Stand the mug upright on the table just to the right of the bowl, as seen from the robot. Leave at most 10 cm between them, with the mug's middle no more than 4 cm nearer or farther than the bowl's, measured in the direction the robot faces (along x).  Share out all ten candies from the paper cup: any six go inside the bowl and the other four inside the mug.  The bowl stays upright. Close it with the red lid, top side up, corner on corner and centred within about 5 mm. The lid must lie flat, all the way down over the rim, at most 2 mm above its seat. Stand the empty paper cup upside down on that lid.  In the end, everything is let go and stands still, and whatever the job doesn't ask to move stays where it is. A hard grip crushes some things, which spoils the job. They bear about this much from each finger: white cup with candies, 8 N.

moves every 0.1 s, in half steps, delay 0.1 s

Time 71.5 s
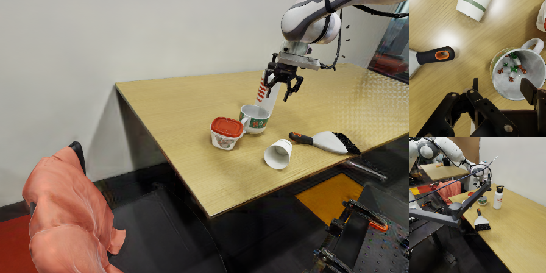C534 R588598470494599488401496514074e627482376

R533480414457536511514
R531496412455538509500
R527514413455538509500
R525524415455538509500
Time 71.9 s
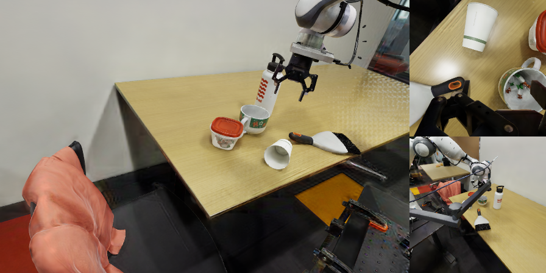C534 R593595458484594470405494531088e632480375

R524558421457536509500
R520588427457534509500
R514620446464528506494
R508642461472522503494
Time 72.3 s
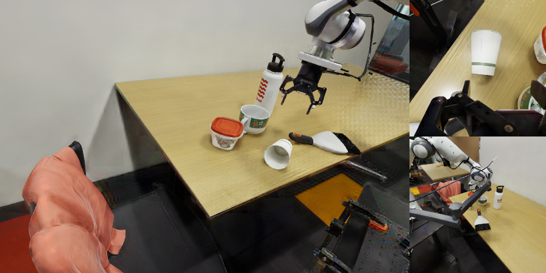C534 R597604447472586456412495547087e636483377

R502626478480516500495
R497606494486512499500
R495564509492510497500
R496534521496508496500
